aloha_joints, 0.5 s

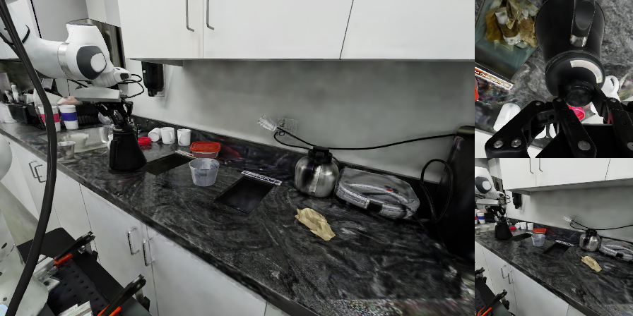R joints 20 -7 17 -138 3 156 -6, 464 344 203, 33 22 -92, -62 79 -3, 39. Camera 25 -483 384, 81 47 -36, 52 -85 6
[0.352, -0.126, 0.288, -2.411, 0.049, 2.716, -0.100, 0.43]

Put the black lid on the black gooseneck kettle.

[0.354, -0.133, 0.286, -2.405, 0.063, 2.645, -0.108, 0.00]
